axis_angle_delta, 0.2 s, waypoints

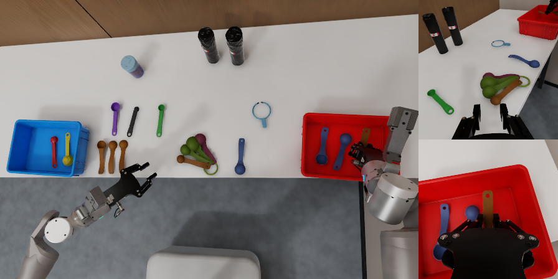R 566 -494 65, 51 -15 -85, -28 -96 1, 15. L 499 85 98, 60 -74 -31, -79 -60 -10, 29. Camera 447 -216 861, 18 17 -97, 1 -99 -17

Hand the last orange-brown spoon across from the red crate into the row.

right position: -0.4 4.4 3.8; rotation: -0.09 -0.13 0.99 12.5; gripper: 0.0
left position: 0.9 -4.1 2.0; rotation: 0.08 -0.16 -0.98 16.3; gripper: 3.0
